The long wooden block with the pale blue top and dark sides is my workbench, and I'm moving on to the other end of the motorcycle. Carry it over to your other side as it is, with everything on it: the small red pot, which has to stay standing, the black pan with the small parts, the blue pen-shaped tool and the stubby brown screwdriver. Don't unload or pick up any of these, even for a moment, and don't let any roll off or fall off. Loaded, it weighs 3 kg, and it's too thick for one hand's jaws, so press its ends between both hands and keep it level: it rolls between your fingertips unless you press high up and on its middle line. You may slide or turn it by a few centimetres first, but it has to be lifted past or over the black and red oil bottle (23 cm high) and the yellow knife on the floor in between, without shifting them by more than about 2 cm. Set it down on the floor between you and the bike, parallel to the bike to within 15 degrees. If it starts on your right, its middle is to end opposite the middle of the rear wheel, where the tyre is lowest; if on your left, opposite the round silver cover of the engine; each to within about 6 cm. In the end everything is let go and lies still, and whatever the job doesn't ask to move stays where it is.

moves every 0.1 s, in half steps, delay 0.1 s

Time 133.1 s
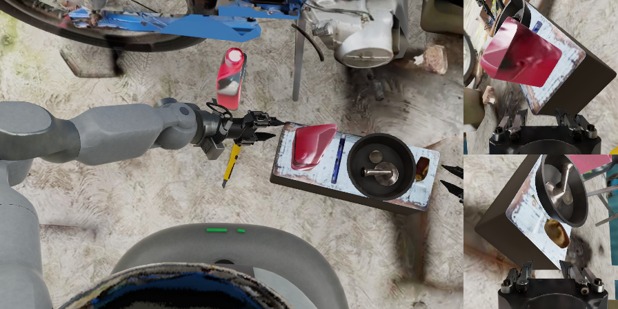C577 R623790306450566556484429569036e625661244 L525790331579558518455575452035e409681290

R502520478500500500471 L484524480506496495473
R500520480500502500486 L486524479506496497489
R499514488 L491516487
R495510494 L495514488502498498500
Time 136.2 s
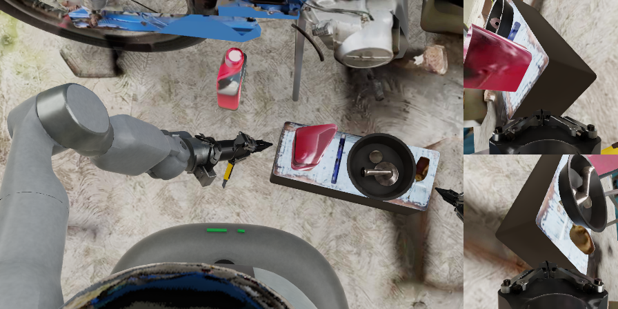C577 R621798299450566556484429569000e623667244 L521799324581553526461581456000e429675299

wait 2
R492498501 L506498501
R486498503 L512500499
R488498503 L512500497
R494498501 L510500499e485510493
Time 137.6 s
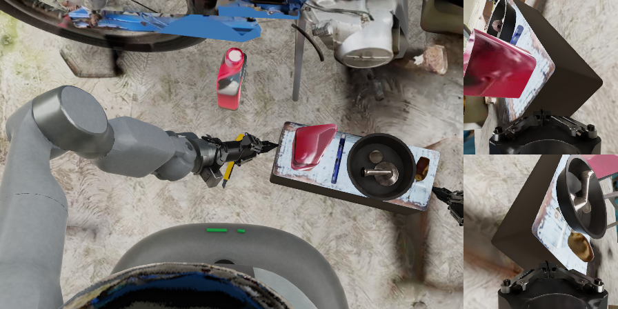C577 R618798300450566556484429569000e623666244 L525799323581552526462581456000e427676298

R492498503 L506498497
R492498503 L506498497
R492498503 L506498495
R492500503 L506498495
R492500503 L506498495
R492500503 L506498495
R492500503 L506498495
R492500503 L506498495
R494500503 L506498497
R494500501 L504498498
R494500503 L504498498
R494500503 L504498498
R473498509502498504500 L515492486498502498500
R453496515503498506500 L524484478497504494500
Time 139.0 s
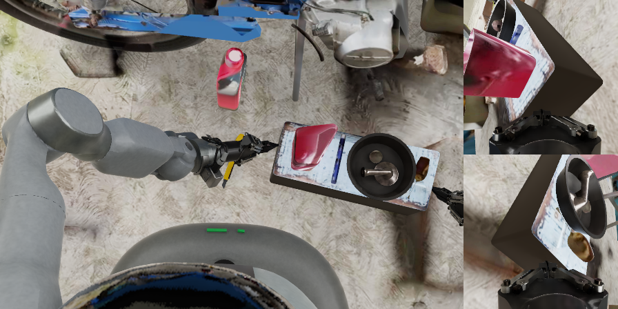C577 R618798300450566556485429569000e623665244 L525799323581552526462581457000e426677297

R432494519503498510500 L529478471495504492500
R412492525503496514500 L533472465495506490500
R395488531504494516500 L536464462495506486500e483504494
R377482536504492518500 L542458460496506484500e481506492
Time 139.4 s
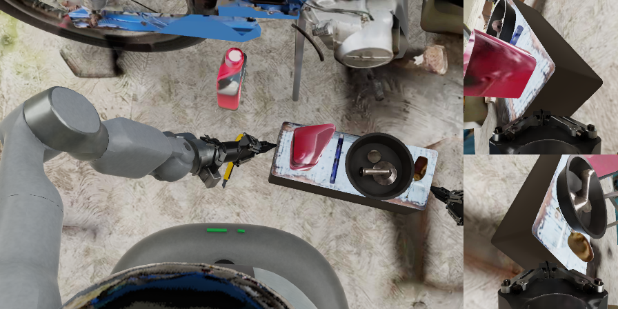C577 R616798301451566557484429569000e624664244 L524798323581553526461581456000e424677297

R367476539504492518500 L539452464496504484500
R500500500500500500500 L500500500500500500500
R500500500 L500500500500500500500
L506506503
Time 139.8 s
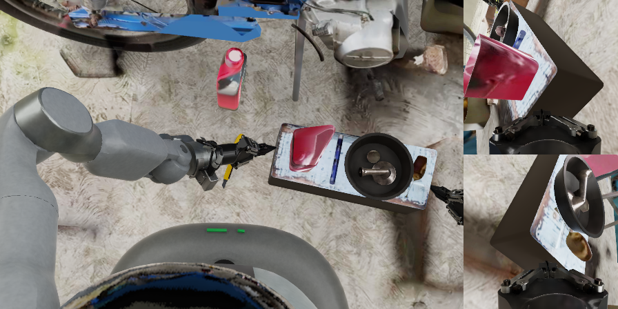C577 R617797301451566557485429569000e624664244 L523797321582551526463582456000e422677297

L504504502
L504502502e504504500
L504500502
hold
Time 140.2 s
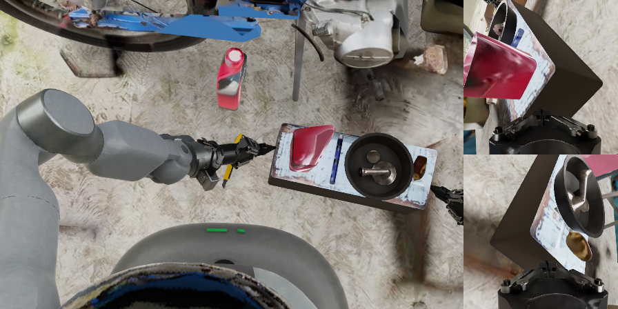C577 R617797301451566557485429569000e624664244 L524798321582551526463582456000e422678296

R504500498 L496500502
R510500497 L490500505
R514502497 L486500505
R516502496 L485502508
R520504494500496498500 L481506510500496504500
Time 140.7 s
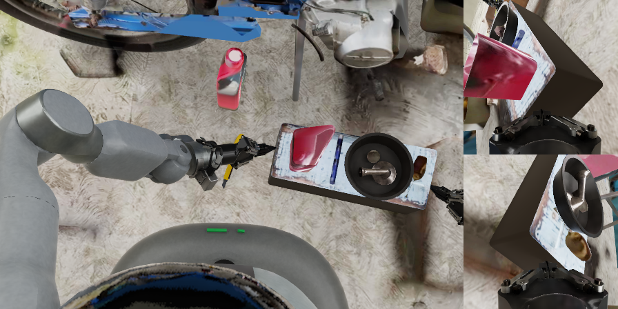C577 R617797301450565557486429568000e623665244 L523797321582551525463582456000e422678296

R523506492 L477508512502496504500e481504494
R521508494500496496500 L483508512e483506492
R516506494 L487510509500496504500
R514504497 L489506509
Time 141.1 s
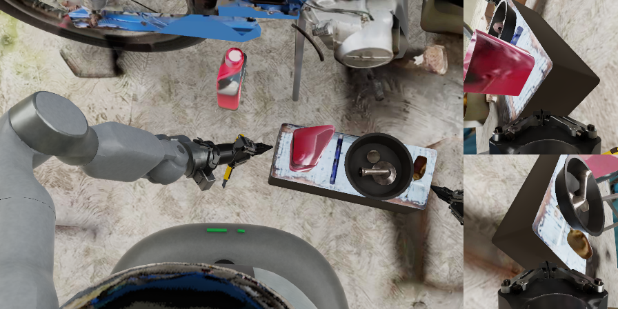C577 R618798301448564556485428568000e622667245 L521798322581552527463582456000e420678295

R514502495 L491504507
R514502495 L491502509
R514502495 L491502509
R514502495 L491502509
R514502495 L491504509
R514502495 L489504509
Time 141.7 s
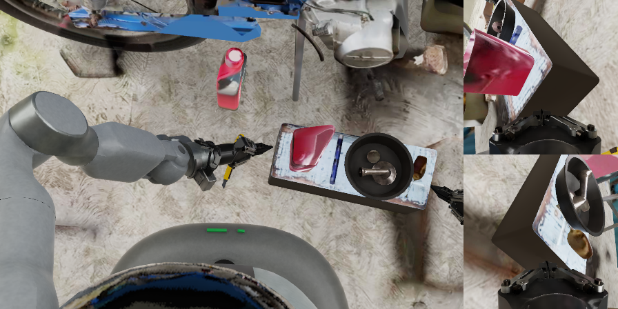C577 R618798301448565556484428568000e622668245 L521798322581552527462581456000e420678295

R512502495 L491504507
R510502495 L493504507
R506500495 L493502507
R504500498 L493502507
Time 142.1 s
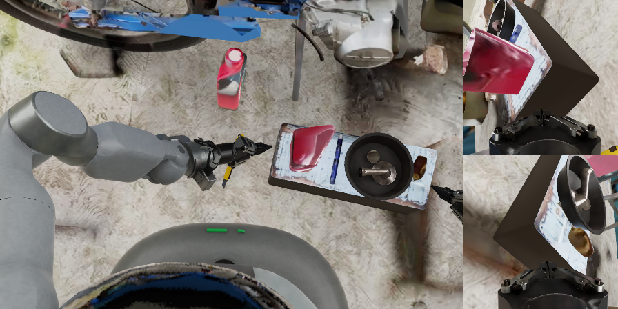C577 R619798300449565556484429568000e622668245 L521798322581552527462581456000e419678295

R504500498 L492504505
L492504505
L492504505
L492504505
L492504505
L494502505
L496502502
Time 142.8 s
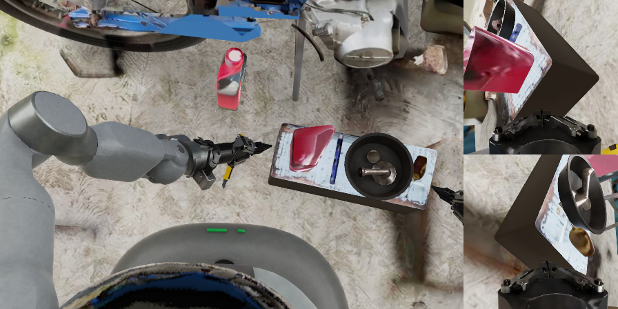C577 R619798300449565556483429568000e622668245 L521798323581552528462581456000e419678295

hold
hold
R494500503 L506502499
R486502505498500498500 L514504497
R486500505 L514504497
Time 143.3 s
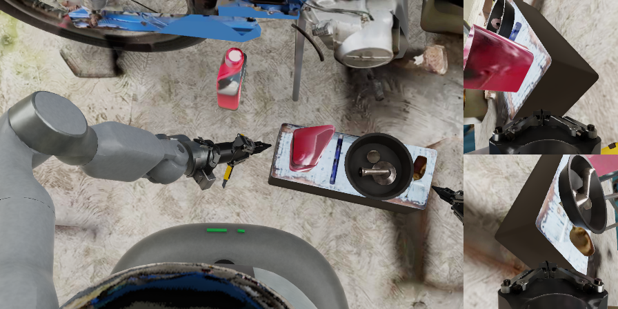C577 R619798300449566556483429568000e622667245 L521799323580553528462581456000e420678295

R488498505 L510502497
R492500501 L506500499
R494500501 L506500499
L504500498
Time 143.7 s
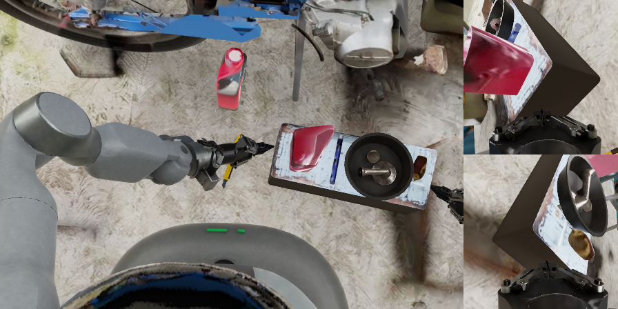C577 R617798301449566555482429569000e623666245 L522799323580553528462581456000e421679295

R492500503 L508498495e493506495
R488500503500500502500 L513496493
R484498504 L515494490498502498500
R482500504500500504500 L515496488
